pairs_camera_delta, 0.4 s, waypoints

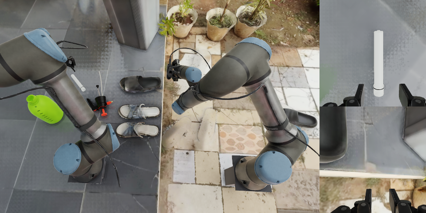R 74 -243 1241, -35 -28 89, 5 -96 -28, 28. L -572 -217 1214, 4 43 90, 76 -60 25, 51. Camera 1269, -3 -42 -91

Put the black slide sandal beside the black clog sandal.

R: position x=+233 y=-42 z=+65 rotation rx=-4.8 ry=+6.9 rz=+0.9 grip=+1 | L: position x=+0 y=+0 z=+0 grip=+1
